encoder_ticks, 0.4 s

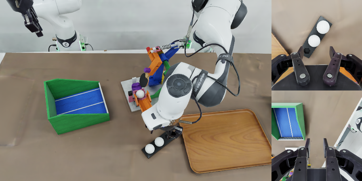R joints 17 -37 -14 -126 -1 89 80, 349 -394 340, -4 13 -99, -96 -29 0, 29. L joints -22 45 -18 -62 11 106 -9, 678 80 94, -2 -3 -100, -37 -93 4, 63. Camera 1030 -45 896, -58 3 -82, 2 100 2
2236,1630,1891,609,2038,3064,2963,29,1799,2560,1844,1346,2168,3254,1940,63

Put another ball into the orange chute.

2236,1630,1891,609,2038,3064,2963,29,1791,2564,1856,1325,2188,3286,1944,64
